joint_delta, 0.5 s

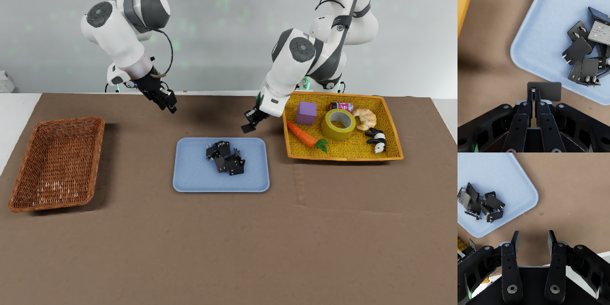R joints 2 -30 16 -148 30 119 37, 350 -211 163, -4 33 -94, -57 -78 -25, 44. L joints -2 -8 -42 -136 -29 130 -50, 354 71 94, -14 -26 -96, 51 -84 15, 5. Camera 1033 -45 868, -58 3 -81, 2 100 2

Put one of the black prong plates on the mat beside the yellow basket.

R480558498546413513411501 L483441566433334465650495
